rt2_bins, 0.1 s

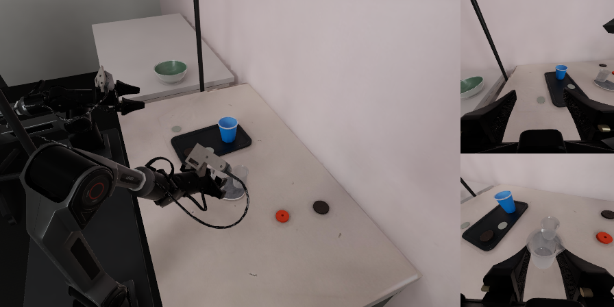R 324 -80 90, 73 39 -56, 45 -89 -4, 44. L 184 294 165, 97 0 -26, 0 -100 0, 94. Camera 142 -600 702, 29 67 -69, 92 -39 0

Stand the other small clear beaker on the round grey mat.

0 128 129 125 127 128 129 174 128 128 128 128 128 128 0
